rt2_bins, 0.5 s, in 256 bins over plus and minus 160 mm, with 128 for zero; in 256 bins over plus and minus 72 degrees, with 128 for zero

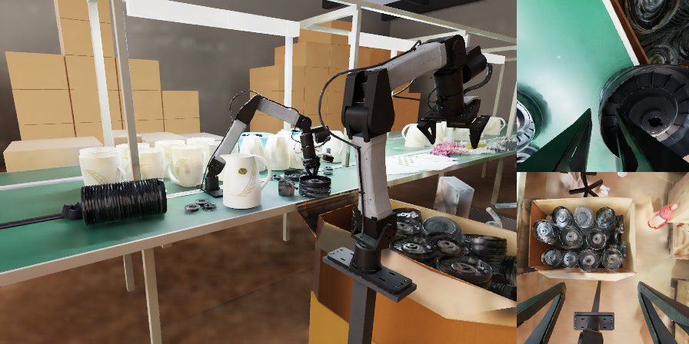R 275 -441 303, 46 1 -89, 2 -100 0, 98. L 382 152 69, 18 -11 -98, -54 -84 0, 34. Camera -612 -791 418, 57 78 -24, 81 -59 0

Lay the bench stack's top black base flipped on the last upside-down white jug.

0 128 128 128 128 128 128 0 129 127 127 128 128 128 179
